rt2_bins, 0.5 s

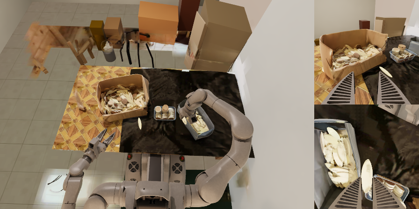R 514 -204 176, 11 3 -99, -37 93 -1, 26. L 376 326 196, 84 -32 -44, -35 -94 0, 59. Camera 12 -12 1352, 46 1 -89, 3 -100 1

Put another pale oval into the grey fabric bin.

0 130 79 131 129 128 145 213 128 128 128 128 128 128 128
